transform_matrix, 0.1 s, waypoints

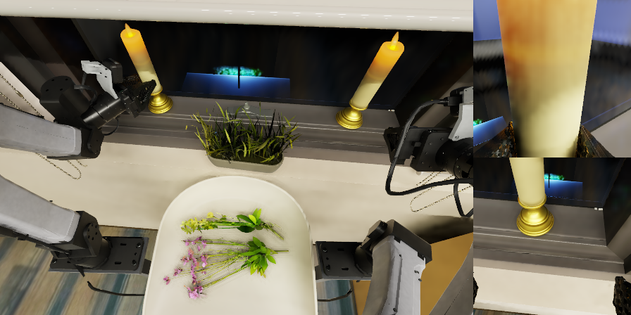R 190 -349 240, 84 1 -54, 1 -100 -1, 94. L 387 225 202, 78 -63 2, -63 -78 -1, 40. Camera -79 -23 573, 54 2 -84, 2 -100 -1
right matrix: 0.537 0.013 0.844 0.190 0.001 -1.000 0.014 -0.349 0.844 -0.007 -0.537 0.240; gripper: 0.094
left matrix: -0.020 -0.627 0.779 0.387 0.001 -0.779 -0.627 0.225 1.000 -0.012 0.016 0.202; gripper: 0.040

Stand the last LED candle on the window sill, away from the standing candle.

right matrix: 0.582 0.017 0.813 0.184 0.024 -1.000 0.003 -0.346 0.813 0.018 -0.582 0.234
left matrix: -0.011 -0.630 0.777 0.387 0.000 -0.777 -0.630 0.225 1.000 -0.006 0.008 0.202; gripper: 0.074
